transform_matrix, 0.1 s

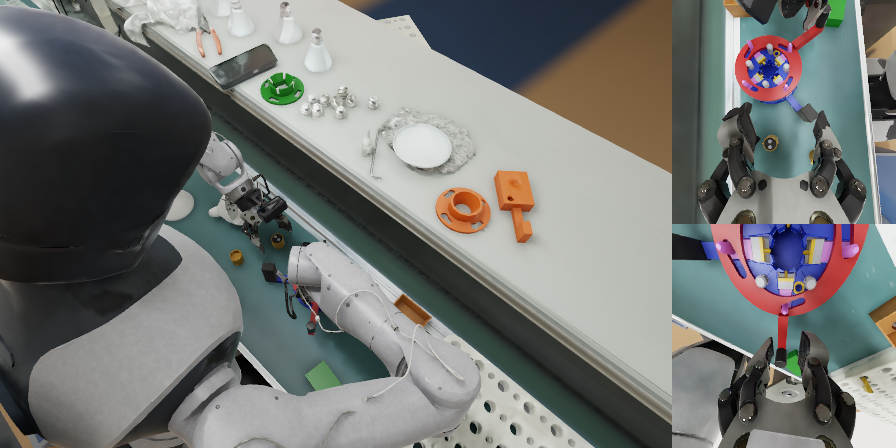R 287 -65 115, 4 7 -100, 63 -78 -3, 34. L 325 122 157, -3 -74 -67, -100 4 -1, 78. Camera 64 -334 1065, 38 35 -85, 68 -74 0
right matrix: 0.778 0.628 0.038 0.287 0.624 -0.778 0.072 -0.065 0.075 -0.032 -0.997 0.115; gripper: 0.034
left matrix: -0.034 -0.999 -0.026 0.325 -0.674 0.042 -0.738 0.122 0.738 -0.008 -0.674 0.157; gripper: 0.078

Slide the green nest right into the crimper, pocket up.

right matrix: 0.686 0.718 0.119 0.292 0.686 -0.693 0.224 -0.098 0.243 -0.072 -0.967 0.126
left matrix: -0.062 -0.997 -0.047 0.291 -0.715 0.077 -0.695 0.061 0.696 -0.009 -0.718 0.161; gripper: 0.079
